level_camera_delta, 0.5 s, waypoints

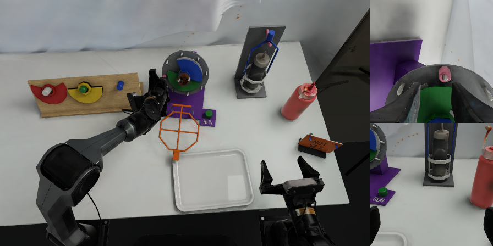R 270 690 189, -10 25 96, 99 -1 11, 100. L -80 731 480, 14 52 85, -18 -83 53, 29. Camera 871, -1 91 42, 100 1 0

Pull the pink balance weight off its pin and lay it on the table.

L497494504502498500499
